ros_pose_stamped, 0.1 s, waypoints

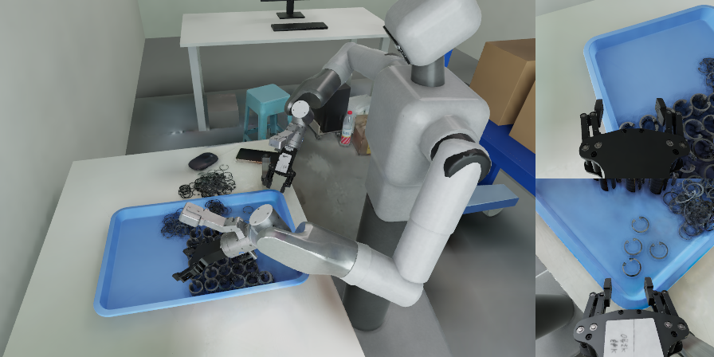R 338 -115 74, 36 61 -70, 87 -50 0, 43. L 572 232 120, 82 -9 -56, -14 -99 -4, 70. Camera 382 789 815, -1 -79 -62, -100 2 0
right_pose: {position: {x: 0.3384, y: -0.1149, z: 0.0744}, orientation: {x: -0.799, y: -0.462, z: -0.335, w: 0.191}}
right_gripper: {position: 0.0426}
left_pose: {position: {x: 0.5724, y: 0.2319, z: 0.1202}, orientation: {x: 0.881, y: -0.073, z: 0.467, w: 0.015}}
left_gripper: {position: 0.0698}

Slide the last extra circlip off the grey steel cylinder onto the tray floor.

finished: true
